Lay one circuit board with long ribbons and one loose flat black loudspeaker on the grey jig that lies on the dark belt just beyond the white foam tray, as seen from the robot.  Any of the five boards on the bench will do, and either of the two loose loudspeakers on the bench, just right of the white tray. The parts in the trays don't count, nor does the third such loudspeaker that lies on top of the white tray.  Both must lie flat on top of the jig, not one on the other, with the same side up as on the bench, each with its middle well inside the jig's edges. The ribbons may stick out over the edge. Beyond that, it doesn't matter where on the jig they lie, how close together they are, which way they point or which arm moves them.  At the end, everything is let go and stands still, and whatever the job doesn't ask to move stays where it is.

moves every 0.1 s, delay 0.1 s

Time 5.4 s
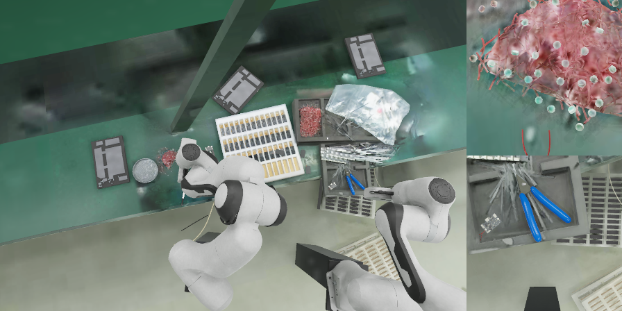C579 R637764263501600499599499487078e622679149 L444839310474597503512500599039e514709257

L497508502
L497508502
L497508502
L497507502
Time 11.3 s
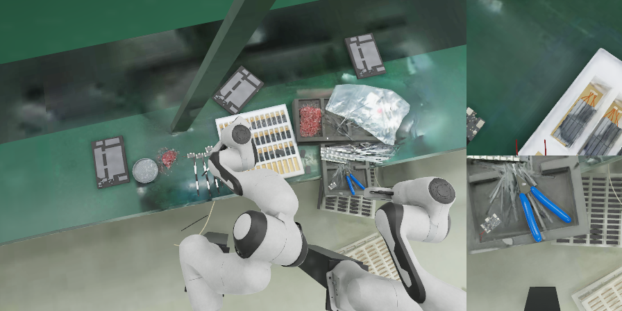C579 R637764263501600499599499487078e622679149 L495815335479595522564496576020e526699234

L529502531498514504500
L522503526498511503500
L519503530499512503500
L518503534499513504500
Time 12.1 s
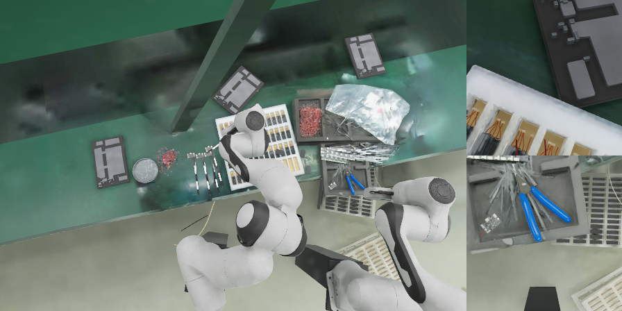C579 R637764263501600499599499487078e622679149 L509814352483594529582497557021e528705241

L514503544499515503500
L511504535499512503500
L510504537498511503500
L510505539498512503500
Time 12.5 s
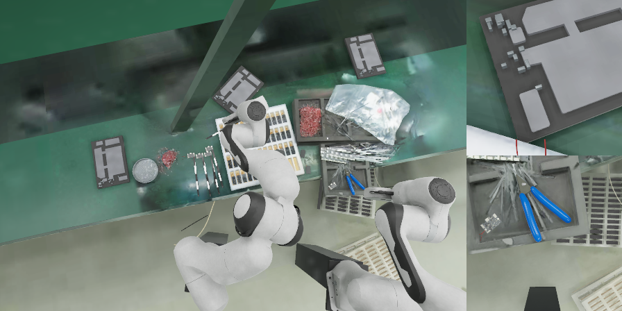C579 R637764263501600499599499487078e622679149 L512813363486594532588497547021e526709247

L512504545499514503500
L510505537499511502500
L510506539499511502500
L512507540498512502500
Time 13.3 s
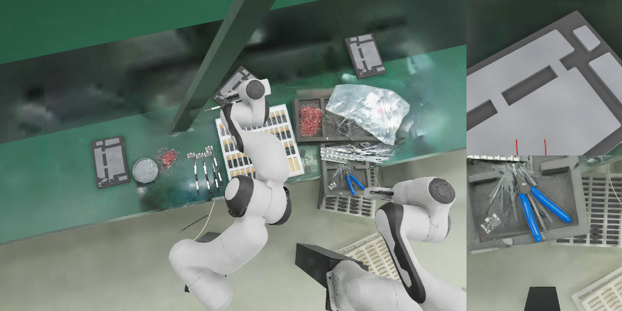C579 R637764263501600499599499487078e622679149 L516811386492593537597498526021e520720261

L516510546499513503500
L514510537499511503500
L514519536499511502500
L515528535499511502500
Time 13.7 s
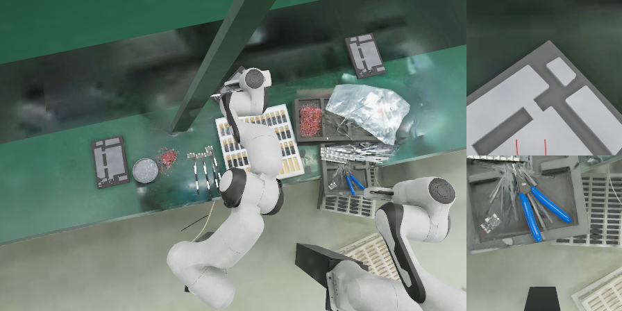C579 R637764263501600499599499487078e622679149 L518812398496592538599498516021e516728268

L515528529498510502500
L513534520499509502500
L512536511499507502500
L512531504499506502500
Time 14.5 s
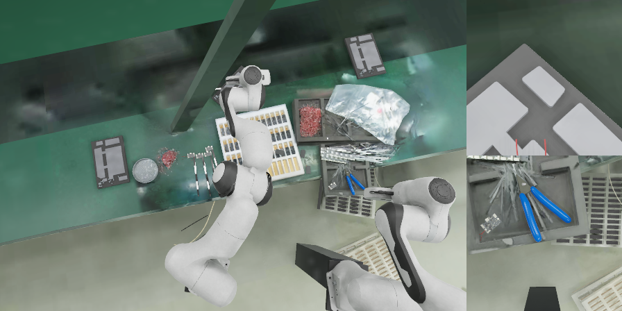C579 R637764263501600499599499487078e622679149 L520825406498593538600499506021e510744275

L509517500
L509515500
L510515500
L510514500
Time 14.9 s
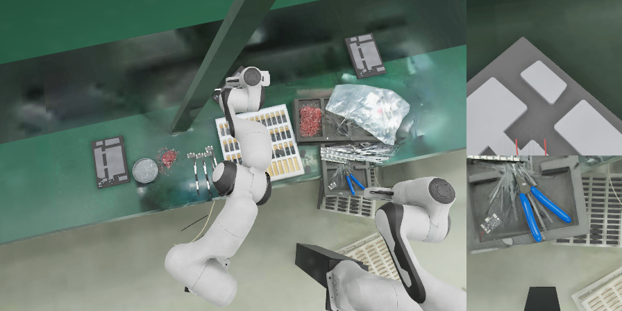C579 R637764263501600499599499487078e622679149 L519827406498593538600499506021e509746276

L510514500
L510514499
L510513499
L510512499
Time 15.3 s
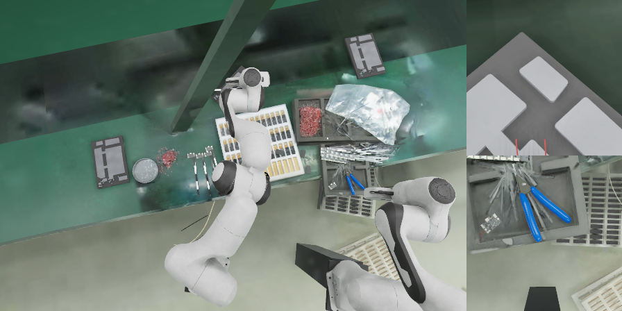C579 R637764263501600499599499487078e622679149 L519829407498593538600500506021e509748276

L510511499
L510511499
L510510499
L510509499
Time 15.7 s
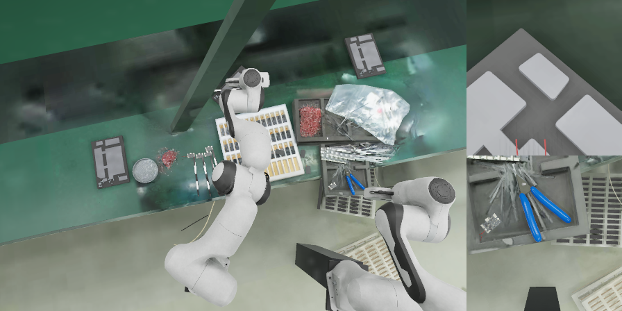C579 R637764263501600499599499487078e622679149 L519830406498593538600500505021e509748276

L511509499
L511508499
L509508499
L506506499
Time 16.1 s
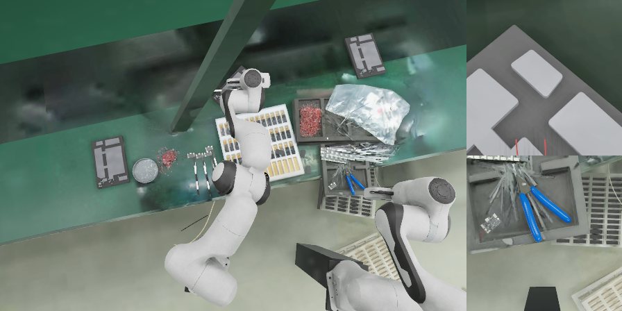C579 R637764263501600499599499487078e622679149 L521832406499593538600500504021e509750276

L504503500
hold
L501498500
L499497500
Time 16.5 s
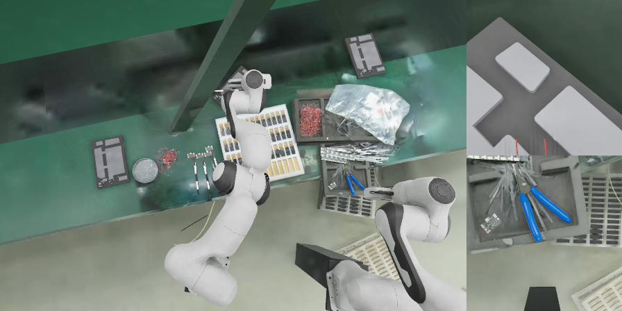C579 R637764263501600499599499487078e622679149 L522833406499593538600500503021e509751276

L498498499
L498498499
L498499499
hold
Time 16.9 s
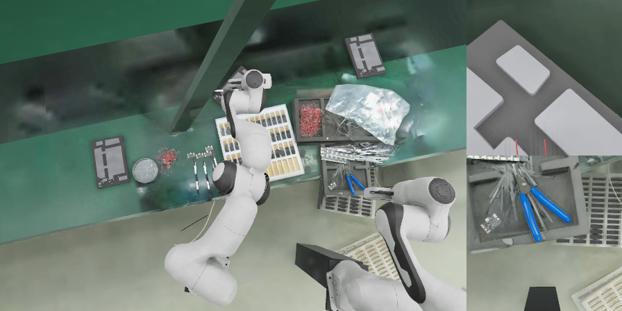C579 R637764263501600499599499487078e622679149 L522833407499592538600500504021e509751276

hold
L500500498
L501500498
L501502498
L500504498
L500505498
L499506498
L500505498
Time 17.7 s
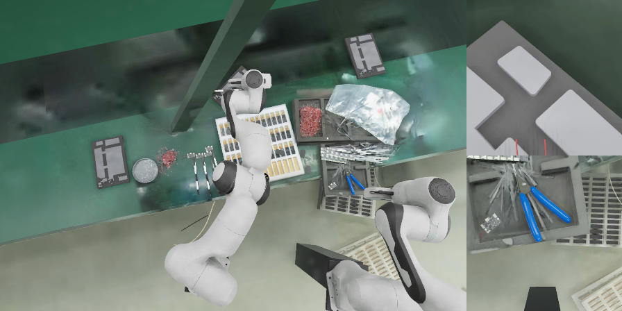C579 R637764263501600499599499487078e622679149 L522833407499592538600500504021e509751276

L500504499
L500503499499500500514
L500503499499500500514
L500503499499500500510
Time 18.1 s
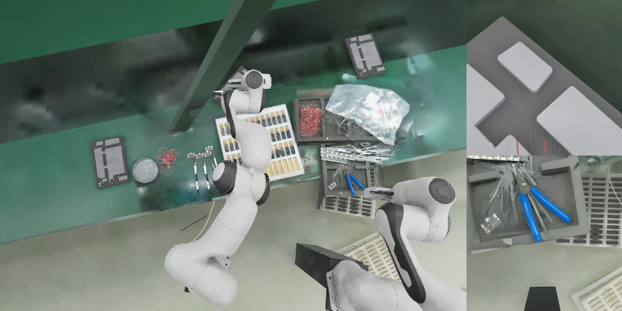C579 R637764263501600499599499487078e622679149 L522833406499593538600500504036e509752276

L500502499
hold
hold
hold
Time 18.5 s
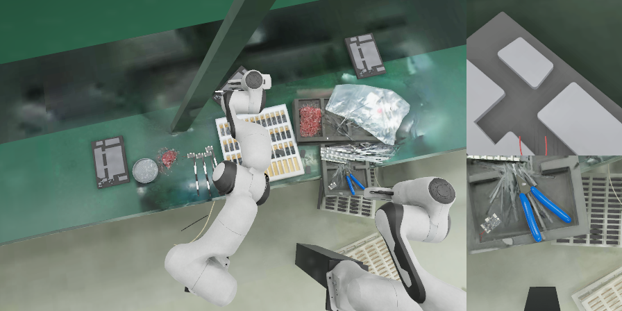C579 R637764263501600499599499487078e622679149 L522834406499593537600500504033e509751276

hold
L501487500
L502475498
L509469486500505500500
L515467473498509500500
L519470459497513500500
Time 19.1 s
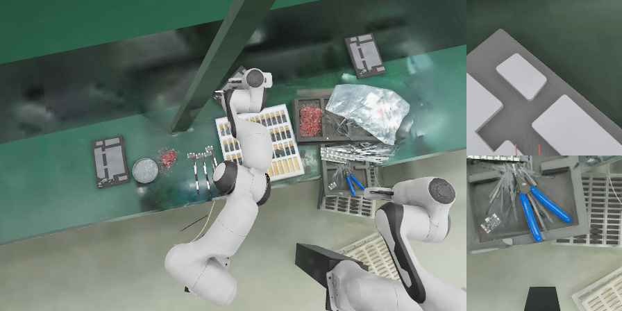C579 R637764263501600499599499487078e622679149 L523830406499592538600500503033e510749275

L514479462497511500500
L516485456497513500500
L517490453497515500500
L520492448497517499500
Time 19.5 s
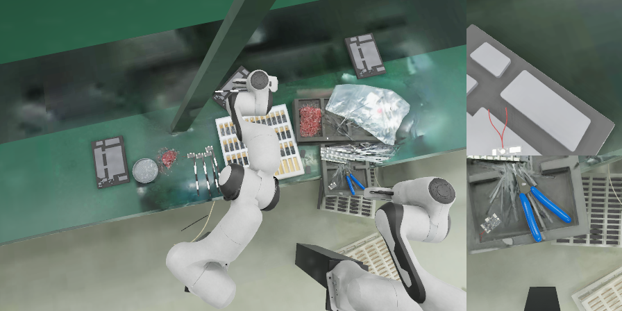C579 R637764263501600499599499487078e622679149 L529823398502593536600501492033e515737271

L516493456498514499500
L518492454497515499519
L519491452497517500519
L521491450498519500510
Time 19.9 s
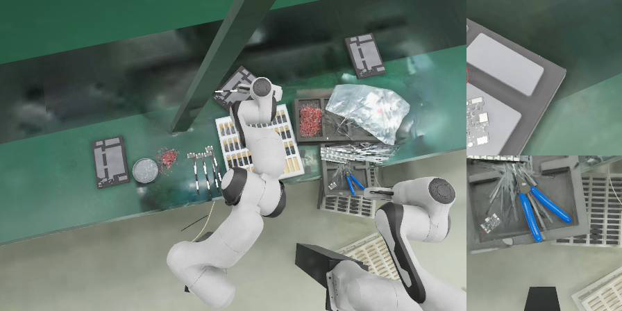C579 R637764263501600499599499487078e622679149 L534822388506594533598501479048e518727266

L524490447498521500500
L525490445498522500500
L523490448498521500500
L522490447498521501500
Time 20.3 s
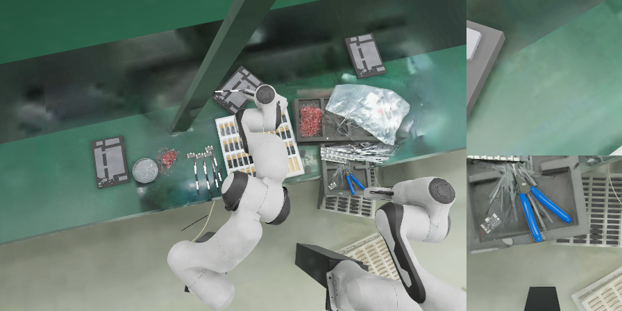C579 R637764263501600499599499487078e622679149 L540821377511595528593500462052e518719261

L523491446498522501500
L521493450499521501500
L522494449499522502500
L522494449499523502500
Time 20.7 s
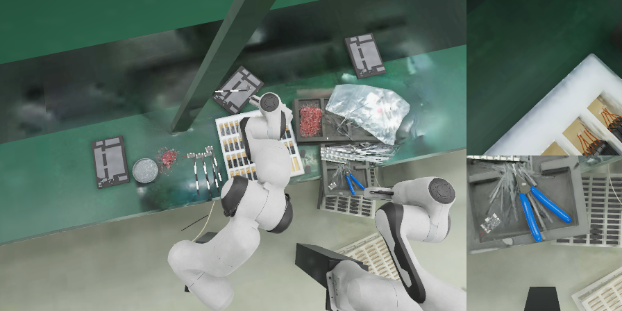C579 R637764263501600499599499487078e622679149 L547820364516596523584499446052e518711256

L520494453499522503500
L520494451500523503500
L521494450500524503500
L519495453500522503500
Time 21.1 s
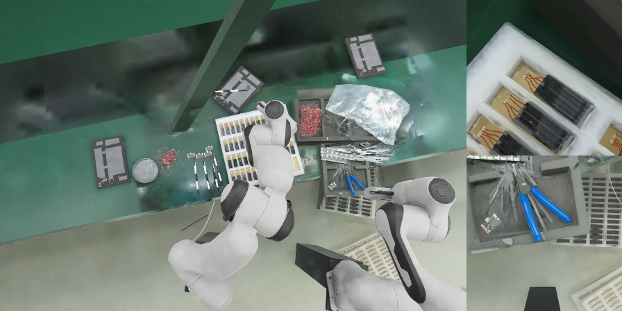C579 R637764263501600499599499487078e622679149 L553820353518597517573498432052e518707252

L520495452500523504500
L521495451501524504500
L520495453501523503500
L521496451501523503500
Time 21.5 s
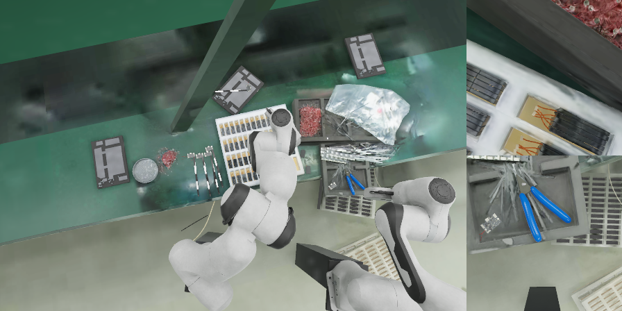C579 R637764263501600499599499487078e622679149 L559821342519598511559498420052e518703249

L521496450501523503500
L520496452502523503500
L521496450502523503500
L521496449502523504500
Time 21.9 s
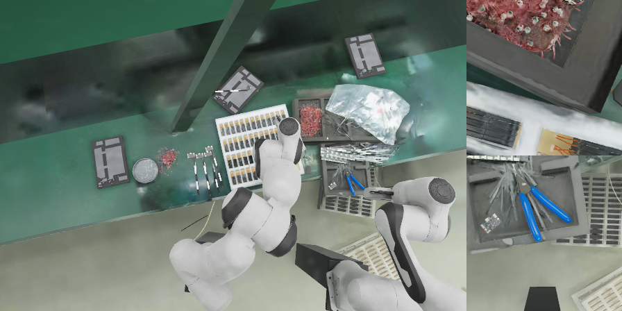C579 R637764263501600499599499487078e622679149 L566822330519598506544497410052e519700245

L522496448502524504500
L522496449502523503500
L520496452502521502500
L516496458503519502500
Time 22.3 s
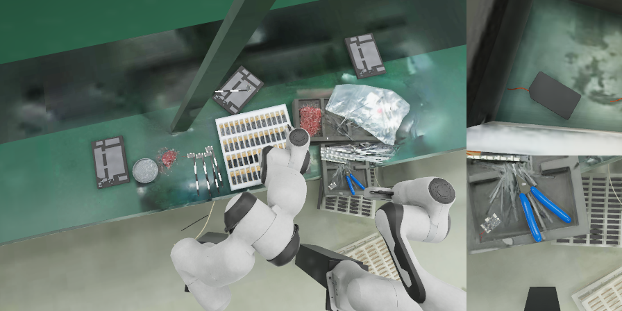C579 R637764263501600499599499487078e622679149 L573823317516599502528497404052e520698241

L512496464503517502500
L509495471503514501500
L507494475503512501500
L506494478503511501500
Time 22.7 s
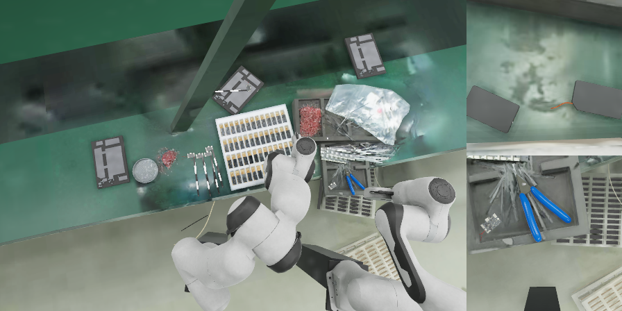C579 R637764263501600499599499487078e622679149 L577824308515599500518497402052e521697238

L505494480503511501500
L505494480503510500500
L505494481503510500500
L505493481503509500500
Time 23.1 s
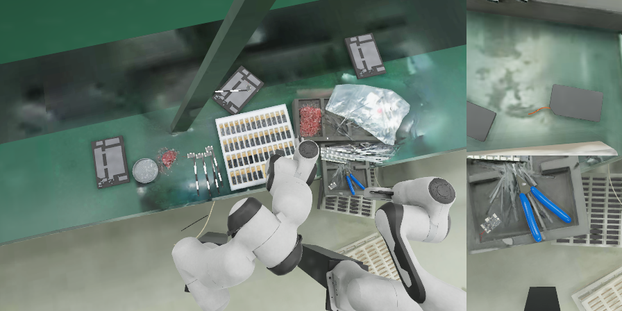C579 R637764263501600499599499487078e622679149 L579825305514599499514497401052e521697236

L505493482503509500500
L504493484503509500500
L502493486503508500500
L501493488503508500500
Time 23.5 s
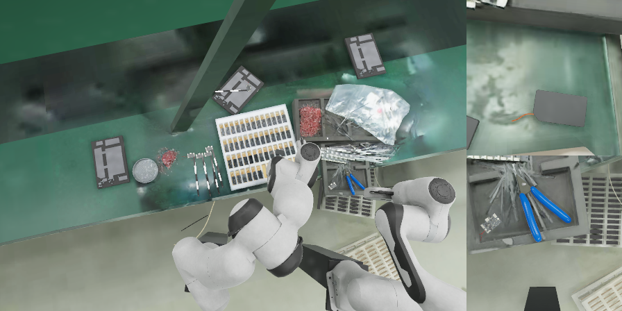C579 R637764263501600499599499487078e622679149 L580825303514599499511497401052e522696236

L500493490503507500500
L500493490503507500500
L500493490503507500500
L500493491502505500500
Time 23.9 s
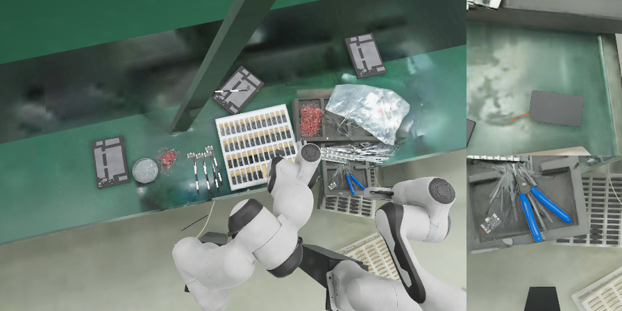C579 R637764263501600499599499487078e622679149 L581825302514599500508499400052e521696235

L499494493501503500500
L499497497
hold
L500502502
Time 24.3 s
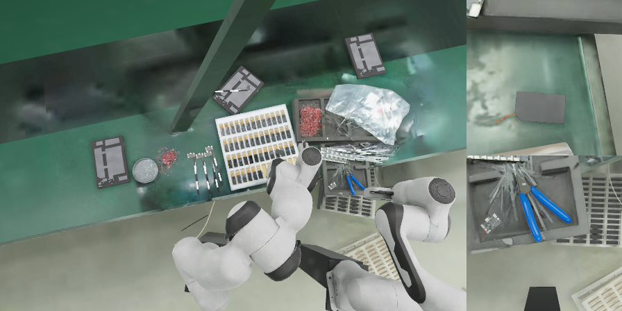C579 R637764263501600499599499487078e622679149 L580823299514599500505500400052e520694234

L500503502
L501502502
L501502503
L501502503
L501502503
L501502503
L501502503
L501502503
L511504503500501500500
L521505504500503500500
L529507504500505500500
L534510503500505500500
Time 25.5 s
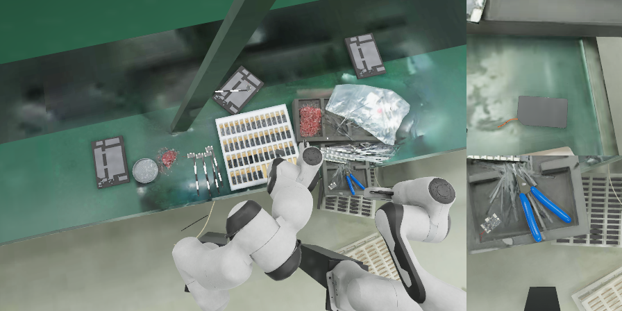C579 R637764263501600499599499487078e622679149 L582823300514599501503500400052e521695235

L528518501499505500500
L521525500499504501500
L513530499498503501500
L508530500
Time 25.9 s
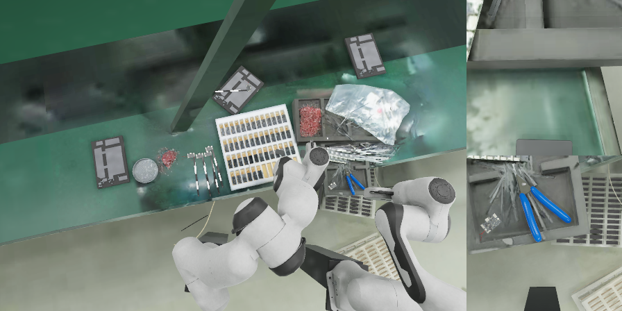C579 R637764263501600499599499487078e622679149 L589828300514599501499501400052e525700236

L507522501
L506517502
L506513502
L506509502
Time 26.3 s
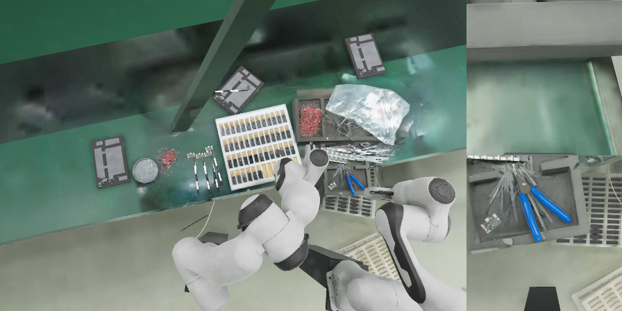C579 R637764263501600499599499487078e622679149 L589835300512599500498500400052e528704239

L506509501
L506509501
L506507501
L506506501
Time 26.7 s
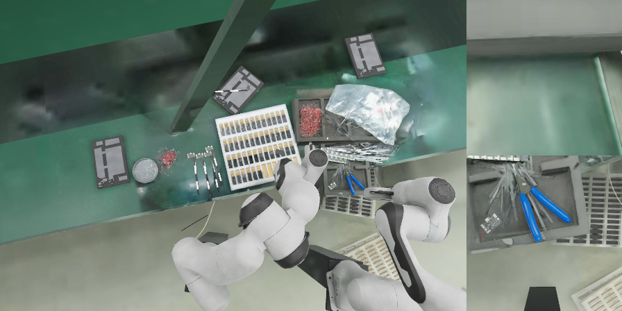C579 R637764263501600499599499487078e622679149 L589838300512599500498500400052e529706240

L506505501
L506505500
L506504500
L506504500
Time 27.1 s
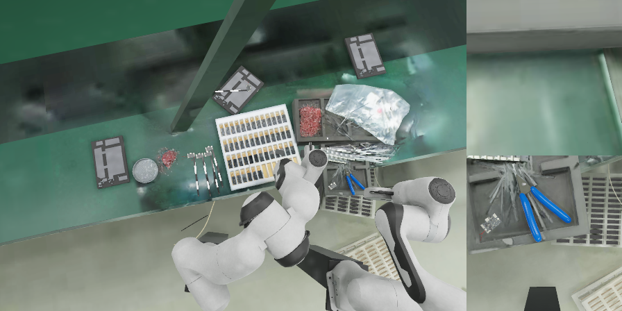C579 R637764263501600499599499487078e622679149 L589839301512599500497500400052e530707240

L506503500
L506503500
L506503500
L506502500
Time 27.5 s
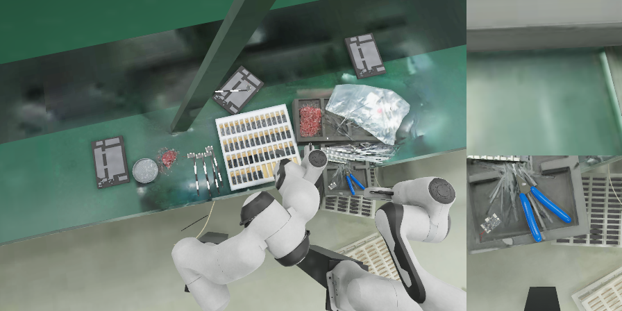C579 R637764263501600499599499487078e622679149 L589840300512599500497500400052e530708241

L505502500
L505502500
L505502500
L505502500
L505502500
L505502500
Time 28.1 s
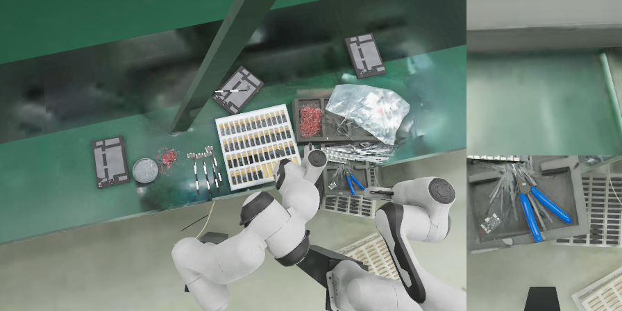C579 R637764263501600499599499487078e622679149 L589840300512599500498500400052e530708241

L505502500
L505502500
L505502500
L505502500
L505502500
L505502500
L505500500
L505499500
L505499500
L505499500
L505499500500499498495
L504499500500499498495
L503500500500499499490
L502500500500500499490
L501500500500500500495
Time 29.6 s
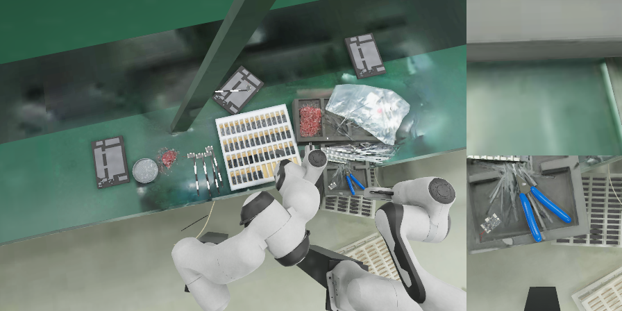C579 R637764263501600499599499487078e622679149 L590840301514599500498500400040e530708241

L501500500500500500490
L500500500500500500495
L500500500500500500490
L500500500500500500495
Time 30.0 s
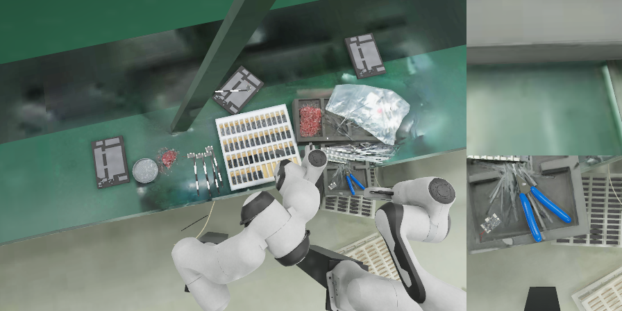C579 R637764263501600499599499487078e622679149 L591840301514599500498500400036e530708241

L500500500500500500495
L500500500500500500495
L500500500500500500505
hold
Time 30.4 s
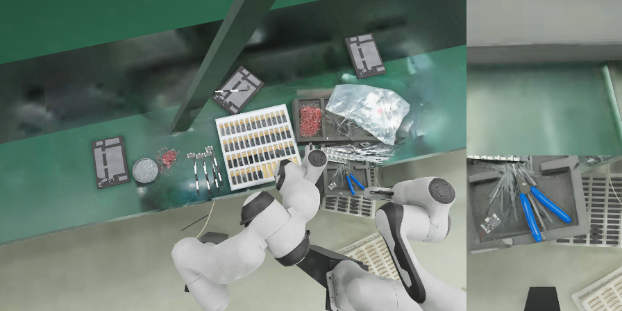C579 R637764263501600499599499487078e622679149 L591840301514599500498500400037e530708241

hold
L500490499
L500480500
L500457499
L498436498499499500500
L485429508499493500500
L471431518499486500500
